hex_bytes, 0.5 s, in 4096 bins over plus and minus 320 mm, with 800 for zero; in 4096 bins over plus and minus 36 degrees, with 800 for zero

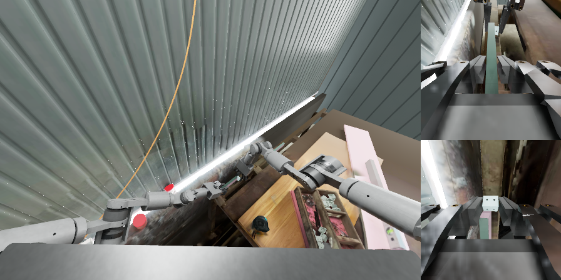R 216 914 566, -8 99 10, 63 13 -77, 29. L 103 901 485, 59 64 49, 64 0 -77, 20. Base. Camera 907, 1 69 72, 100 -1 0

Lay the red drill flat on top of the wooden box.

7EF8008038007F17F76027FA7FD8018047FA806755800800800
